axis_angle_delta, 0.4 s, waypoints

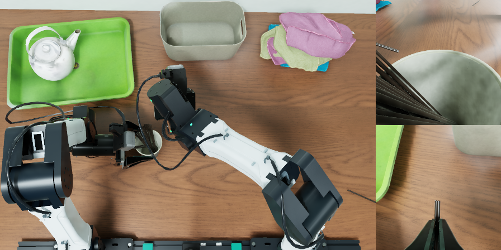R 405 62 124, 73 19 -66, 16 -98 -10, 3. L 274 118 63, 6 -97 -23, -100 -6 0, 66. Camera 44 39 904, 33 -3 -94, -1 -100 3

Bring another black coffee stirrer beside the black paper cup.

right position: -5.2 3.2 7.3; rotation: 0.29 -0.86 0.42 21.9; gripper: 0.0
left position: 0.0 0.0 0.0; rotation: -0.34 0.94 0.01 0.1; gripper: 6.5
